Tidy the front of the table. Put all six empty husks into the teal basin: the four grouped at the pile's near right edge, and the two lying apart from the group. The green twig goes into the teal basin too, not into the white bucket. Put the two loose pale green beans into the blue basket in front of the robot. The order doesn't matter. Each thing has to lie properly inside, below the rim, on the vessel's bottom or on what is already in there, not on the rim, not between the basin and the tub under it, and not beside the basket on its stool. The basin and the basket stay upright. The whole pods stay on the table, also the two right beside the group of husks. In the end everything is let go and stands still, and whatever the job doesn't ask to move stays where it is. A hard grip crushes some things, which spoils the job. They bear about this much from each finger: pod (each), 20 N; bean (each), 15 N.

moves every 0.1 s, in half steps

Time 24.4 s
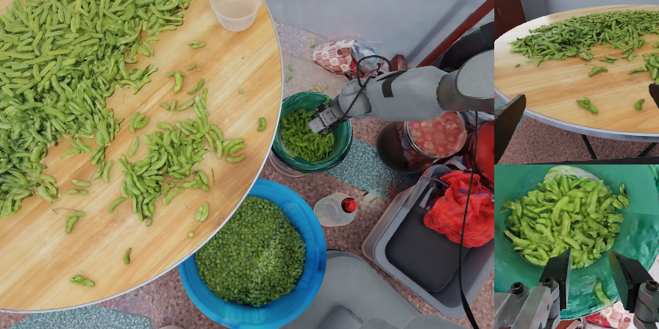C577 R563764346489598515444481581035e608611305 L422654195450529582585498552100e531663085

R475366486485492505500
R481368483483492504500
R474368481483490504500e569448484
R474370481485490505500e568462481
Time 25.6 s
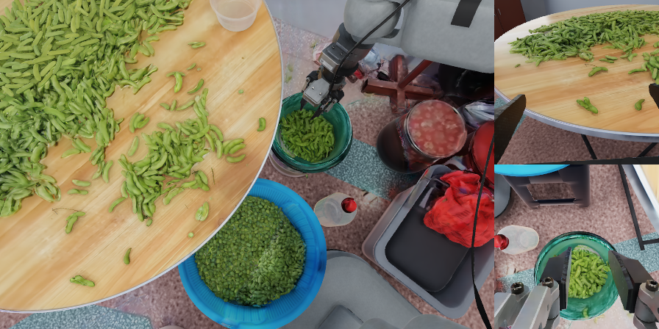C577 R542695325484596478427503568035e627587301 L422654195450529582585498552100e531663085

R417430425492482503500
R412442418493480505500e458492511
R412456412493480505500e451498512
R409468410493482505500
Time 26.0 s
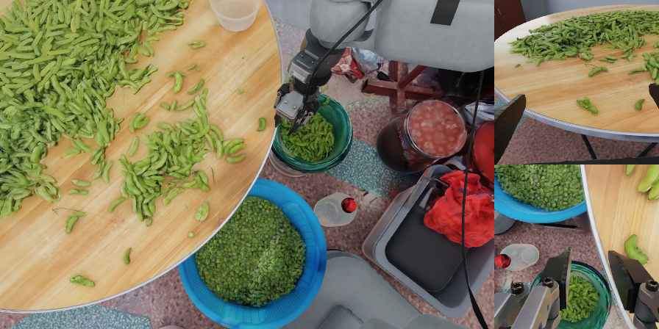C577 R522682307484594470418504557035e616584303 L422654195450529582585498552100e531663085

R409480407494482503500
R408488408497484503500
R409498407497484503500
R409502407496484502500e415516507
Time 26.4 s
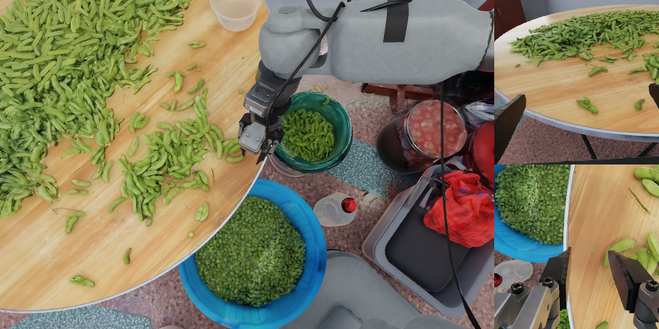C577 R503680289486593465412504547035e600583304 L422654195450529582585498552100e531663085

R410508408497486500500e411524503
R408512411499488501500
R418514423500490503500
R430512434499492501500
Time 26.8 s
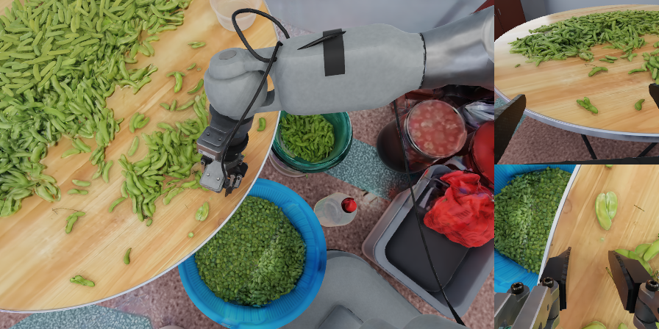C577 R488681273488592463408504539035e584586304 L422654195450529582585498552100e531663085

R445512453500494500500
R454510461500496500500
R468508476e470518494
R478506486500498500500e481518497
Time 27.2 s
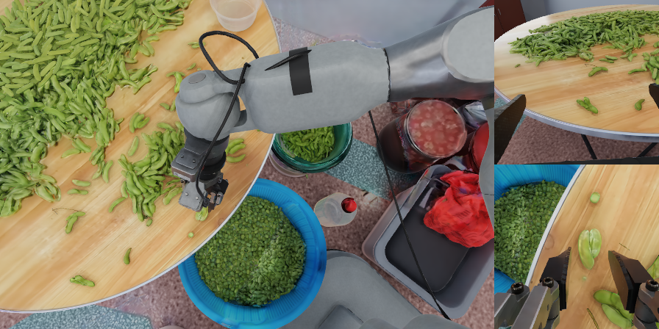C577 R478683264490592462407504536035e573588302 L422654195450529582585498552100e531663085

R490504496
R497502500
R499500504
R502502504
R502502504
R502502504
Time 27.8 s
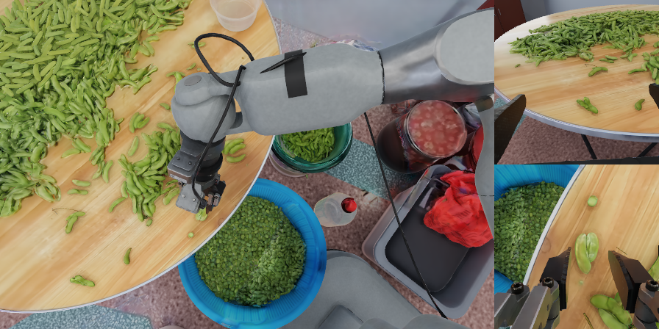C577 R477684263490592462407504535035e572589302 L422654195450529582585498552100e531663085

hold
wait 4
R498516493500512500500
R495530485500524500500
R499536477497516500500
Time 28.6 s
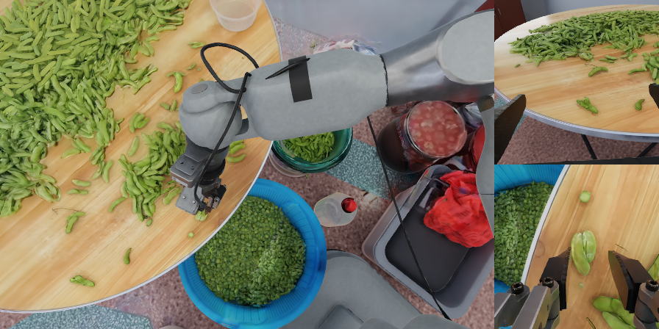C577 R476687263486592465410504544035e573591303 L422654195450529582585498552100e531663085

R500532479
R499524489
R500520494
R498518496
